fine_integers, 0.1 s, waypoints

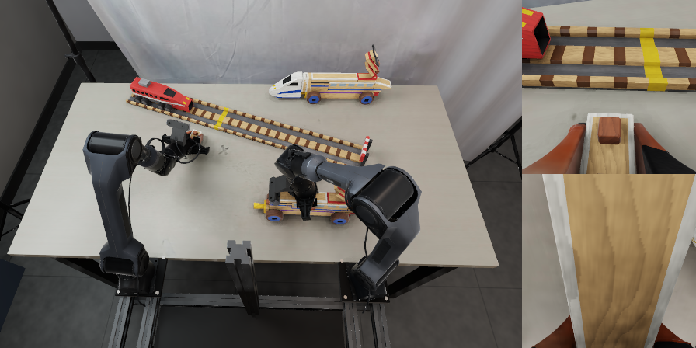R 202 -163 74, 0 -30 -95, 100 -2 0, 31. L 465 213 24, 83 -27 -49, -31 -95 0, 31. Camera -192 -49 903, 50 3 -86, 3 -100 -2
20185,-16255,7359,20774,20347,-3184,3125,46492,21272,2367,25559,-4053,14863,3116

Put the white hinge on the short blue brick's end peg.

20389,-16872,7173,20313,20365,-3406,1764,46735,21535,2419,25715,-3824,14836,1724
